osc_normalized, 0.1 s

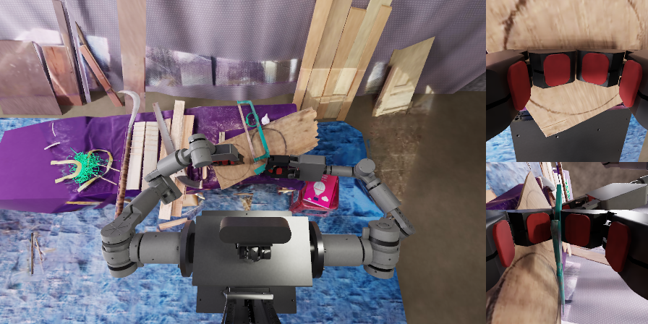R 370 -65 150, 11 98 -15, 23 12 97, 1. L 413 96 33, 10 -22 -97, -2 -97 22, 0. Camera 31 31 1295, 29 0 -96, 1 -100 1

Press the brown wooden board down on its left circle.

[-0.103, 0.001, -0.033, -0.001, -0.048, -0.013, 1.00, 0.000, 0.000, 0.000, 0.000, 0.000, 0.000, 1.00]
